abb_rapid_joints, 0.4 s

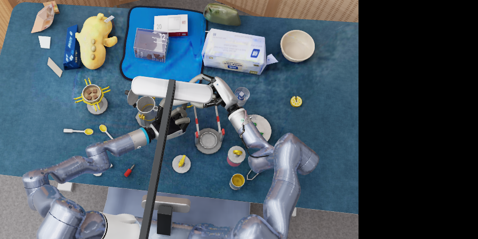R joints 63 -92 -8 -71 -63 68 61, 461 -34 185, -18 98 7, 98 17 11, 55, tips -19 91 127, -31 139 139, -27 82 75, -44 82 67, -61 88 57. L joints -26 -111 -44 -74 -11 -19 -48, 447 17 154, 97 5 24, 20 -75 -63, 57, tips 37 86 123, 57 139 136, 54 83 87, 90 89 99, 80 91 59. Camera -82 -48 1505, 32 3 -95, 11 -99 0
T_ROB_R: MoveAbsJ [63.3,-92.0,-7.8,-70.6,-62.9,67.8,61.0], vmax, fine, tool0;
T_ROB_R: g_MoveTo 54.9;
T_ROB_R: Set_thumb [-18.6,90.8,127.0];
T_ROB_R: Set_index [-31.2,139.5,138.9];
T_ROB_R: Set_middle [-27.0,81.7,74.5];
T_ROB_R: Set_ring [-44.1,82.4,67.5];
T_ROB_R: Set_little [-60.5,87.9,56.7];
T_ROB_L: MoveAbsJ [-25.5,-111.3,-44.1,-73.6,-10.6,-19.3,-48.2], vmax, fine, tool0;
T_ROB_L: g_MoveTo 56.7;
T_ROB_L: Set_thumb [37.0,85.5,123.3];
T_ROB_L: Set_index [57.2,138.6,136.4];
T_ROB_L: Set_middle [54.2,82.8,86.7];
T_ROB_L: Set_ring [90.1,89.1,99.4];
T_ROB_L: Set_little [80.3,90.8,58.9];

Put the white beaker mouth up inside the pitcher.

T_ROB_R: MoveAbsJ [63.3,-92.0,-7.8,-70.3,-63.0,67.7,61.2], vmax, fine, tool0;
T_ROB_R: g_MoveTo 7.9;
T_ROB_R: Set_thumb [-18.6,90.7,127.1];
T_ROB_L: g_MoveTo 17.3;
T_ROB_L: Set_thumb [37.1,85.3,123.5];
T_ROB_L: Set_index [57.2,138.4,136.4];
